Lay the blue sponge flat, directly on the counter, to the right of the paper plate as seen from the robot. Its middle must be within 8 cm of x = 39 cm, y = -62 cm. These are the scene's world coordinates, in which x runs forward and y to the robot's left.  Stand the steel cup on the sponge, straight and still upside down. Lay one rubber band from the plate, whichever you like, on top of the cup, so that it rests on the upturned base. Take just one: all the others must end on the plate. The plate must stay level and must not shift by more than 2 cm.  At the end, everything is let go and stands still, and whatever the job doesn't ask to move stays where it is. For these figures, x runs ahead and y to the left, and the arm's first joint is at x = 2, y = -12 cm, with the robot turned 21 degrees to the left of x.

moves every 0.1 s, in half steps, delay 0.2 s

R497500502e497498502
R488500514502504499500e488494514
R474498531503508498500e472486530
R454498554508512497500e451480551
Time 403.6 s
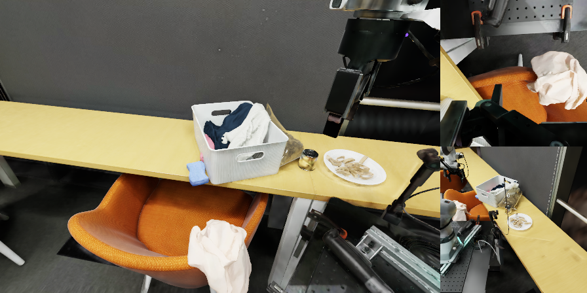C533 R553545333499600497434497425087e642460256

R431498580511518494500e429474574
R411506601514522492500e406472597
R394516620515524490500e384474615
R376530634517528489500e363484627
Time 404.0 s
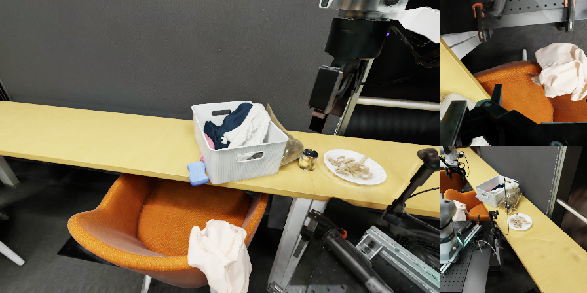C533 R547545340500600501429501430087e635458263

R364546644520530489500e342498633
R352562651523532490500e328516634
R343580653525532490500e317536633
R336596650528530490500e312558626
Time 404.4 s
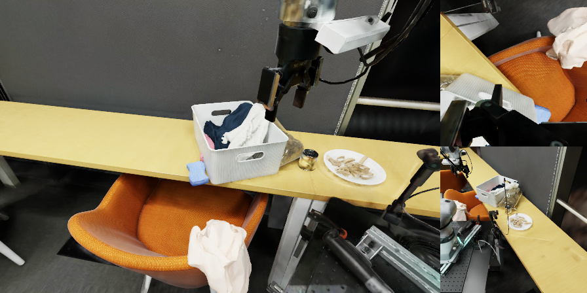C533 R530550358505599510420510441087e618457278

R333612643531528491500e310580618
R332626636533526494500e312600603
R336636625536524497500e318618589
R342644613537520499500e329632574
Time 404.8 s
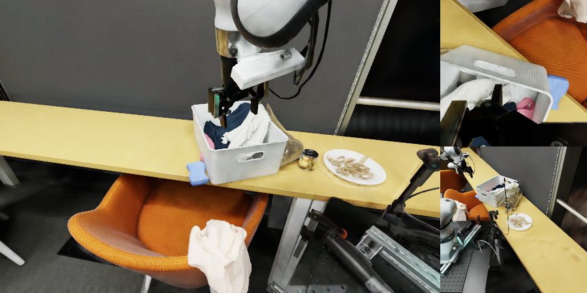C533 R508566376511597522413520454087e594465294

R352646597537518499500e342642559
R361644582537514501500e360648545
R371638566534510504500e378648533
R385626555532506505500e398640522
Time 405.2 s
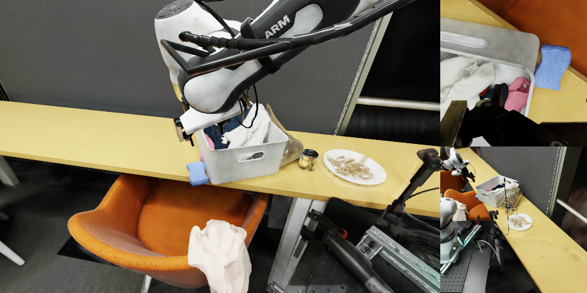C533 R488590388514592536410527466087e572482303

R400610544528504506500e416630513
R416590536525502506500e435612508
R432566531522500505500e451592503
R450540527517500505500e468566502
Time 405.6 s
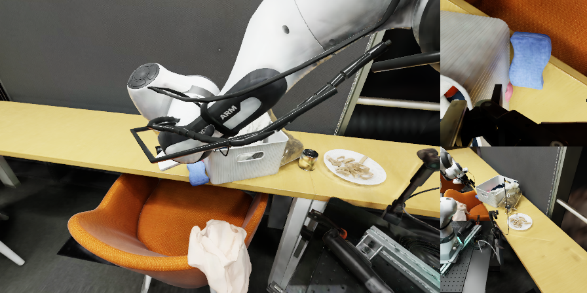C533 R475610391514588546409529471087e559498307

R466514525514500504500e481540502
R476496521510500503500
R482488519508500504500
R488486517507500502500
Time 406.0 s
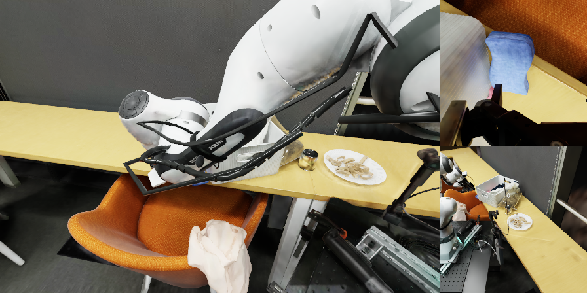C533 R471617392513586550408530473087e555507307

R491490515507500502500
R493492513
R493494511
R495498507
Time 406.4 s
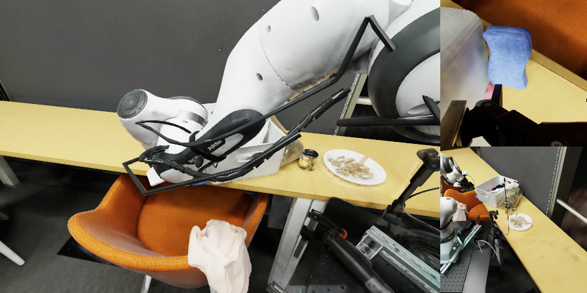C533 R470615394512585551408529473087e554507307

R495500504
hold
hold
hold
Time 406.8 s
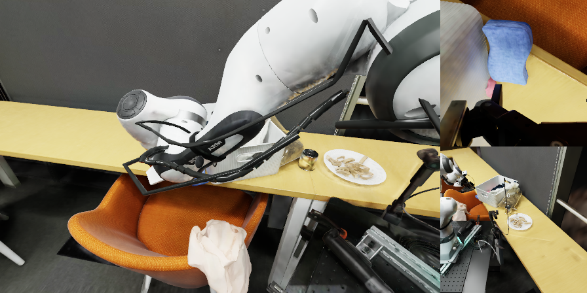C533 R469615395512584553408529474087e554508307

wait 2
R503512510498498501500
R505526519500494503500
R509550537498488504500
R513570551498484507500
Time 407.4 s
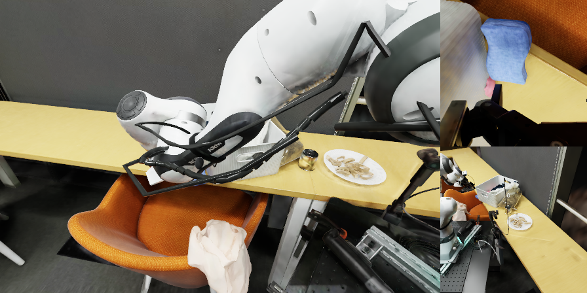C533 R469616395511584553408529473087e554509308

R517582560496482508500
R518586565495480507500
R514574553497482505500
R505562539495484504500
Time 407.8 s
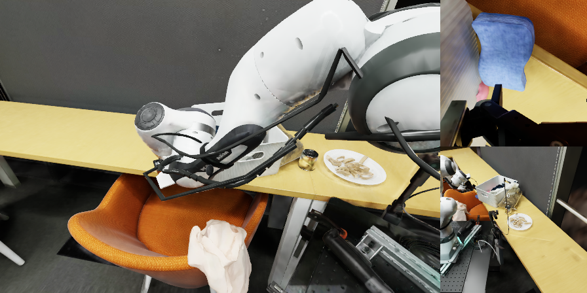C533 R471627403504584554409525467087e554514312

R497550522497488502500
R492544512498492501500
R482534509497494502500
R473526508495494504500
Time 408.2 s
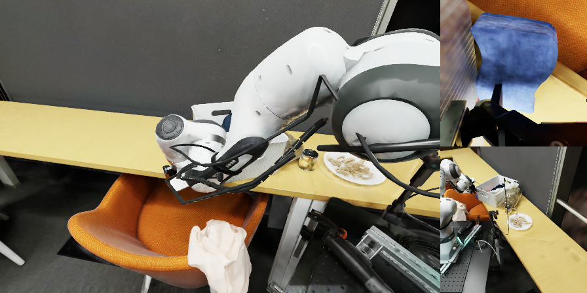C533 R472636408499585553410523462087e555520316

R459518512493494508500
R447516511492494512500
R437516511488494514500
R435516511487494516500
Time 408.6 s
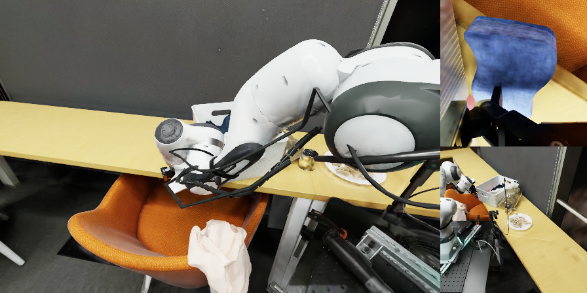C533 R468637409496584554411521461088e555525318

R433514512484496515500
R433514512484496515500
R452496507487498510500
R470478504489498506500
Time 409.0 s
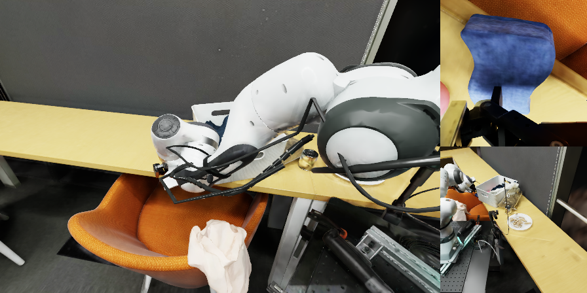C533 R459636411488585551410513457088e555531320

R500466497488506504500
R523456494487514503500
R554456491483528501500
R580456482478540502500
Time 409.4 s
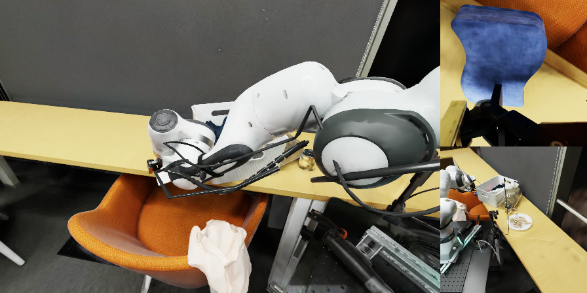C533 R455633413485585550410509458088e556533321

R585462476478540502500
R583468473480536501500
R566478471483526498500
R552486472486516496500
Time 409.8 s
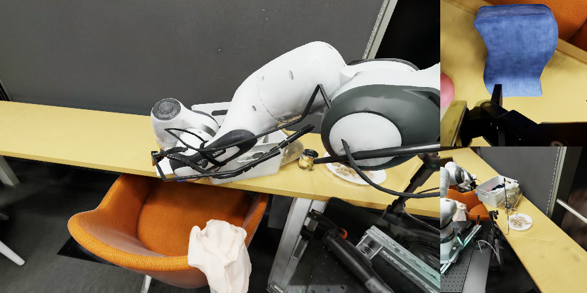C533 R461628414489587548404504472088e557527321

R539490475489510496500
R530492476489508496500
R527492479490506497500
R524492481490506497500
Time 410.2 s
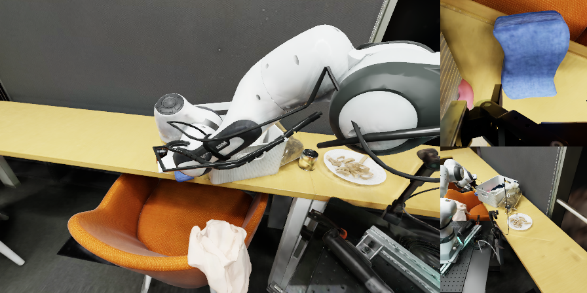C533 R465627413492588547403503477088e558521321

R522492483492504496500
R516496485495502497500
R508500488
R504504492
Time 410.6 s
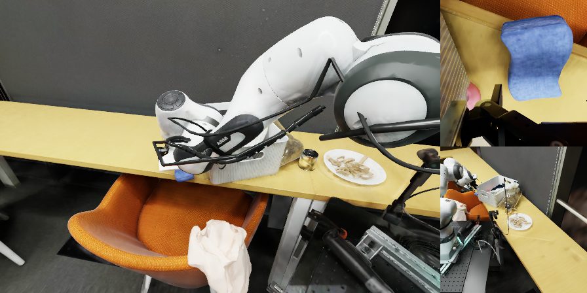C533 R467626411493589545402503480088e558519321

R499506496
R497504500
R494502502
R495500504
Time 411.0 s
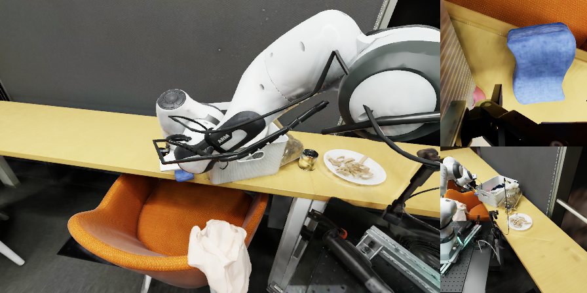C533 R468626410494590544402504480088e559517320

R495500504
R495500504
R495500504
R495500504
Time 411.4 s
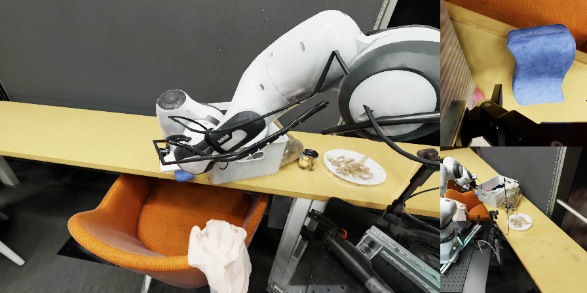C533 R468626410494590544402504479088e559517320

R495500504
R495500504
R495500504
R495502504
R497504502
R500504503
R500506503
R500506503
